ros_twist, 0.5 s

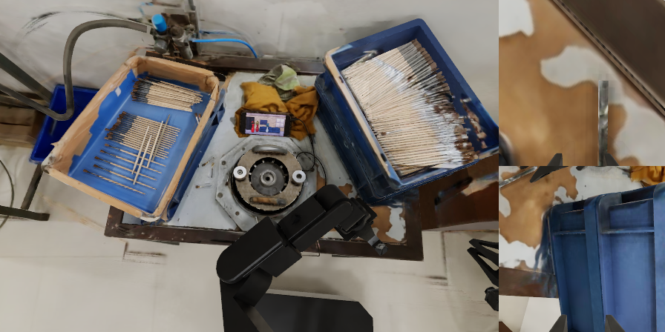R 512 -180 266, 52 47 -71, 71 22 67, 19. L 568 -25 43, -1 -49 -87, -68 64 -35, 20. Base. Camera 457 282 886, 29 2 -96, 9 -100 1

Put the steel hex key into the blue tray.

right_twist: {linear: {x: 0.000, y: 0.000, z: 0.000}, angular: {x: 0.00, y: 0.00, z: 0.00}}
right_gripper: {position: 0.020}
left_twist: {linear: {x: 0.000, y: -0.014, z: -0.027}, angular: {x: -0.02, y: 0.00, z: 0.00}}
left_gripper: {position: 0.021}
cmd_vel: {linear: {x: 0.000, y: 0.000}, angular: {z: 0.000}}
